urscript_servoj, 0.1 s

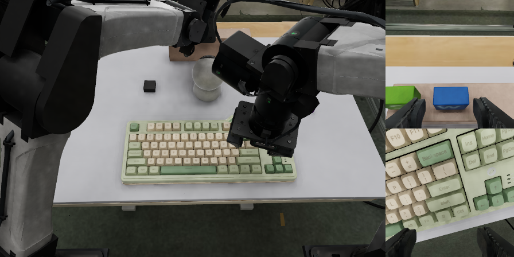R joints 46 91 68 -65 4 64, 202 -95 97, 7 -3 -100, -31 -95 0, 50. L joints -34 127 98 -12 -27 -22, 533 22 116, 81 -1 -58, 0 -100 1, 39. Camera -47 36 550, 54 -2 -84, -2 -100 1
servoj([0.8063, 1.5880, 1.1865, -1.1354, 0.0698, 1.1174]) # right
rq_move(99) # right
servoj([-0.5902, 2.2103, 1.7126, -0.2096, -0.4669, -0.3815]) # left
rq_move(133) # left

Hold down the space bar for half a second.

servoj([0.6469, 1.6249, 1.2385, -1.2107, -0.0573, 1.1491]) # right
rq_move(95) # right
servoj([-0.6292, 2.0479, 1.6438, -0.2661, -0.5076, -0.4064]) # left
rq_move(136) # left
